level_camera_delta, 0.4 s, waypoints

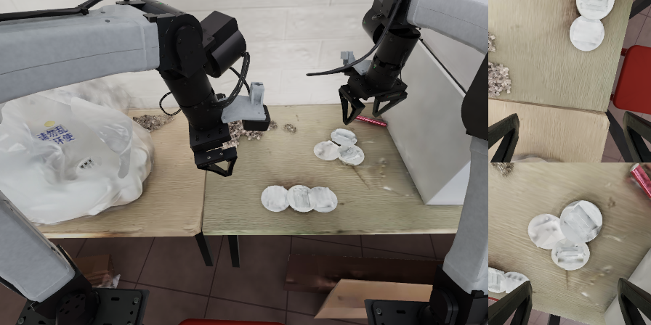R 260 431 479, -7 100 -1, 93 7 35, 80. L -46 395 347, 23 97 7, 16 3 -99, 97. Camera 552, -1 78 62, 100 2 0

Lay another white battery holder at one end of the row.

R499536522487569495501 L416423501502492473501
